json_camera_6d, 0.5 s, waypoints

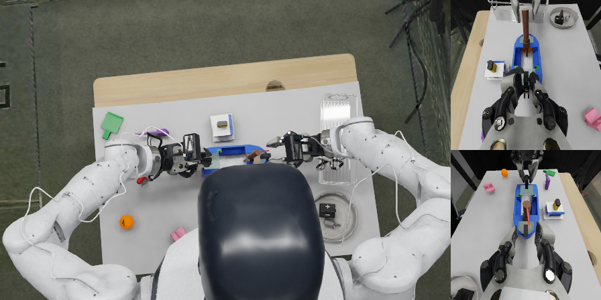R 122 9 1524, -92 16 35, -11 -98 16, 36. L -52 27 1522, 86 -1 51, 11 98 -16, 11. Camera 1625, 0 -16 -99
{"right": {"position": [0.122, 0.009, 1.524], "rotation": [-0.368, -0.111, -0.923, -0.109, -0.981, 0.161], "gripper": 0.036}, "left": {"position": [-0.052, 0.027, 1.522], "rotation": [0.498, -0.196, -0.844, 0.107, 0.981, -0.164], "gripper": 0.011}}

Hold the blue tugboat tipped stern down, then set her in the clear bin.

{"right": {"position": [0.108, 0.013, 1.541], "rotation": [-0.367, -0.107, -0.924, -0.107, -0.982, 0.156], "gripper": 0.036}, "left": {"position": [-0.059, 0.030, 1.533], "rotation": [0.439, -0.202, -0.876, 0.112, 0.979, -0.170], "gripper": 0.000}}
